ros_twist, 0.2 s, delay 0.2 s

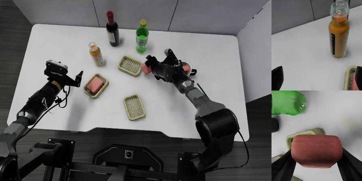R 423 -85 107, 49 35 -80, -50 -64 -59, 55. L 348 276 175, 82 -12 -57, -26 -95 -17, 98. Camera 41 -29 921, 30 1 -95, 8 -100 1

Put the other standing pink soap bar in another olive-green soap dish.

right_twist: {linear: {x: 0.013, y: 0.035, z: 0.003}, angular: {x: 0.36, y: 0.39, z: -0.45}}
right_gripper: {position: 0.042}
left_twist: {linear: {x: 0.000, y: 0.000, z: 0.000}, angular: {x: 0.00, y: 0.00, z: 0.00}}
left_gripper: {position: 0.099}
